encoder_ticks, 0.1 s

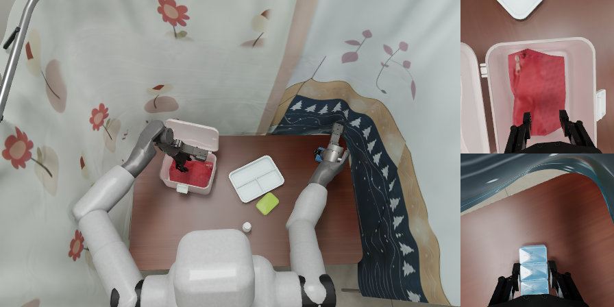R joints 43 8 40 -42 -38 57 19, 572 -470 24, 40 -15 -90, -36 -93 -1, 37. L joints -73 34 81 -70 -6 20 -79, 484 140 149, -7 -27 -96, -97 24 0, 41. Camera 30 -14 1355, 38 -2 -92, -3 -100 1
2541,2141,2499,1573,1611,2692,2269,37,1219,2438,2973,1246,1979,2272,1155,41

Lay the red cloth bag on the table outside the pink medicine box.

2537,2141,2495,1566,1611,2694,2273,26,1222,2437,2974,1247,1979,2271,1157,41
